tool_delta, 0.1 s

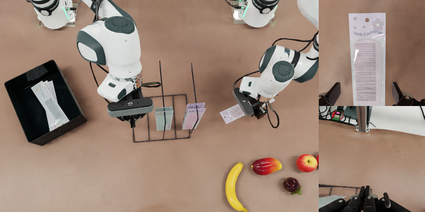R -97 770 216, 0 90 -44, -98 -9 -17, 6. L 395 1036 367, 0 100 1, -41 0 91, 89. Camera 1052, -1 94 34, 100 1 0

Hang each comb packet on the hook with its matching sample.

R497500502500499500494 L499504506500500500501
